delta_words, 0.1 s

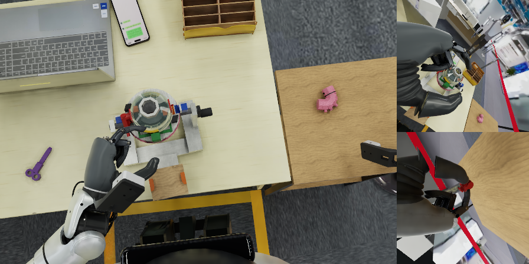R 537 1178 210, 27 96 -4, 31 -4 95, 11, tips 64 100 105, 64 117 141, 46 91 76, 21 106 83, 1 113 79. L -100 874 152, 84 32 43, 37 24 -90, 52, tips 61 -95 113, 59 -151 127, 32 -104 59, 13 -114 66, -8 -116 61. Camera 1233, 0 98 20, 100 0 0

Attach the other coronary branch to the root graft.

R left 45 up 9 near 3 tipaway 3 ccw 3 tipleft 8 close 11t500500500i500500500m500500500 L right 0 tipaway 0 close 1t500500500i500500500
